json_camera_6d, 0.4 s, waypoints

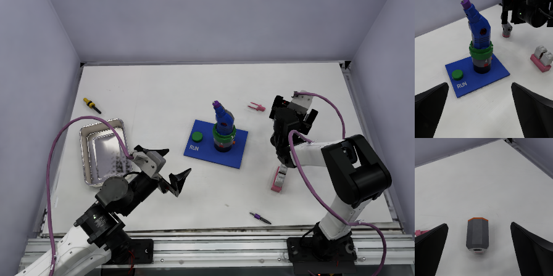R 303 -95 1037, 46 -68 58, 88 41 -23, 85. L -86 63 823, 67 -65 37, 75 58 -33, 86. Camera 969, 1 -50 -87
{"right": {"position": [0.303, -0.095, 1.037], "rotation": [0.082, -0.612, -0.786, 0.884, 0.408, -0.226], "gripper": 0.085}, "left": {"position": [-0.086, 0.063, 0.823], "rotation": [-0.005, -0.494, -0.870, 0.746, 0.577, -0.332], "gripper": 0.086}}

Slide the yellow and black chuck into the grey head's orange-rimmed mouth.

{"right": {"position": [0.302, -0.097, 1.050], "rotation": [0.082, -0.620, -0.780, 0.877, 0.417, -0.239], "gripper": 0.086}, "left": {"position": [-0.086, 0.063, 0.823], "rotation": [-0.006, -0.493, -0.870, 0.746, 0.577, -0.332], "gripper": 0.086}}
